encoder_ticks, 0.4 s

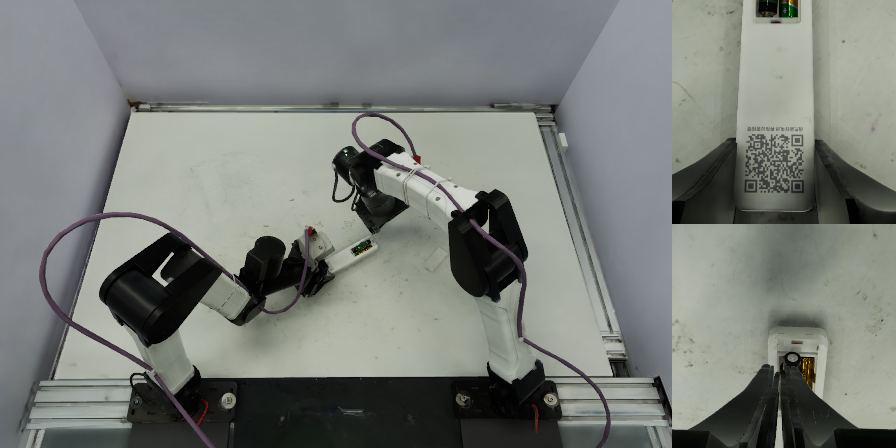R joints 37 125 105 -71 19 96, 351 -71 66, 19 -26 -95, -85 -52 -3, 0. L joints -37 102 23 53 19 8, 274 37 19, 48 -78 -41, -85 -53 1, 36. Camera -159 13 945, 51 0 -86, -1 -100 -1
2473,3468,3239,1238,2265,3138,0,1622,3209,2314,2653,2268,2135,36

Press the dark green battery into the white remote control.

2489,3497,3219,1248,2314,3164,0,1622,3209,2314,2653,2268,2135,0
